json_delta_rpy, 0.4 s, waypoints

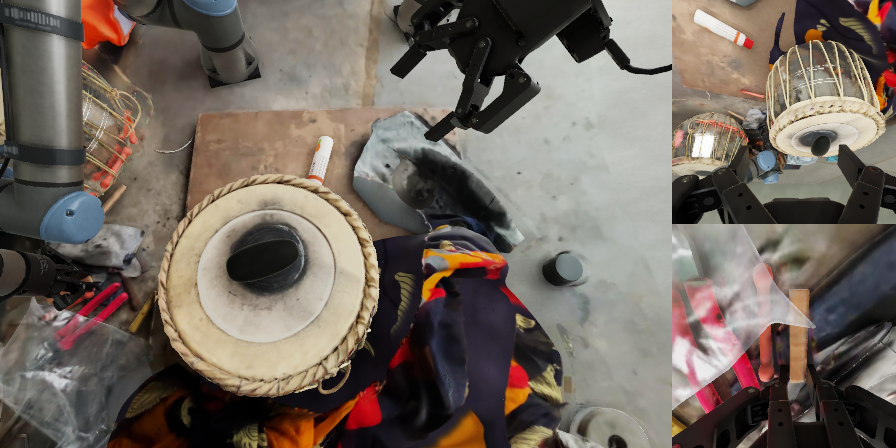R 514 -680 18, -10 8 -99, -95 -29 7, 21. L 575 -62 442, 4 -64 -77, 100 7 0, 84. Camera 795 -213 755, -33 10 -94, 27 96 1

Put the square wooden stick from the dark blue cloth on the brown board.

{"right": {"position": {"x": 0.2, "y": -0.3, "z": 0.0}, "rotation": {"roll": 0.1, "pitch": 0.1, "yaw": -0.5}, "grip": 0.00}, "left": {"position": {"x": 0.0, "y": -0.1, "z": 0.1}, "rotation": {"roll": 0.5, "pitch": -0.1, "yaw": 0.1}}}
